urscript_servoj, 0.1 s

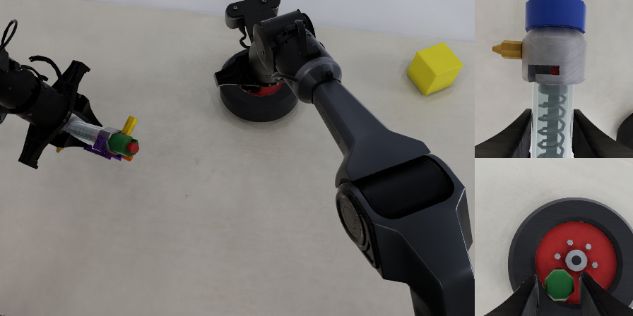R joints 31 138 -119 -1 46 2, 523 -23 91, 43 23 -87, 46 -89 0, 34. L joints 3 106 -65 -28 48 -50, 366 226 97, 17 -34 -92, 92 -28 27, 30. Camera 10 -61 722, 48 7 -87, 14 -99 0
servoj([0.5421, 2.4080, -2.0835, -0.0157, 0.8060, 0.0381]) # right
rq_move(169) # right
servoj([0.0605, 1.8448, -1.1431, -0.4912, 0.8417, -0.8805]) # left
rq_move(178) # left

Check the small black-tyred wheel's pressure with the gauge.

servoj([0.5439, 2.4133, -2.0960, -0.0216, 0.7963, 0.0323]) # right
rq_move(255) # right
rq_move(255) # left
